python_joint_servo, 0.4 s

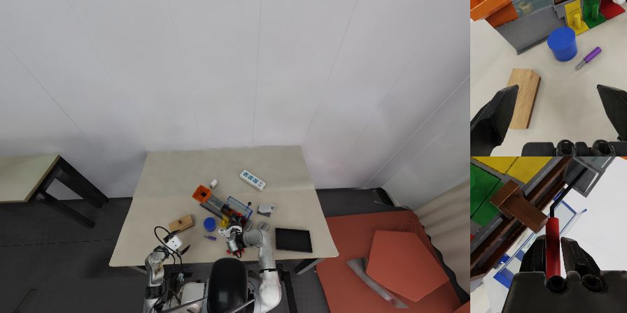R joints -102 -12 112 -2 62 71 -44, 374 4 107, 94 10 -32, 24 45 86, 15. L joints 21 51 43 -29 -18 28 -65, 232 250 132, 69 -44 -57, -69 -64 -34, 82. Camera -47 -39 1093, 65 4 -76, 3 -100 -3
right.servo_j([-1.779, -0.218, 1.961, -0.029, 1.087, 1.242, -0.761])
right.gripper.move(0.015)
left.servo_j([0.360, 0.899, 0.750, -0.502, -0.313, 0.493, -1.131])
left.gripper.move(0.082)

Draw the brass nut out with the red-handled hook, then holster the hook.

right.servo_j([-1.695, -0.367, 1.923, -0.234, 1.181, 1.329, -0.982])
right.gripper.move(0.000)
